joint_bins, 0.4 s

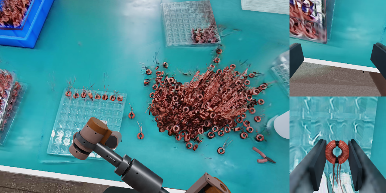R joints 146 -108 -144 -57 19 94 58, 480 28 31, 33 -3 -94, -8 -100 1, 24. L joints -115 -84 102 -110 -12 132 -20, 454 430 136, 1 2 -100, 5 -100 -2, 78. Camera 337 -126 786, 37 0 -93, 1 -100 0

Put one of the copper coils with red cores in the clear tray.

128 127 128 129 128 129 129 144 128 128 128 128 128 128 128 252
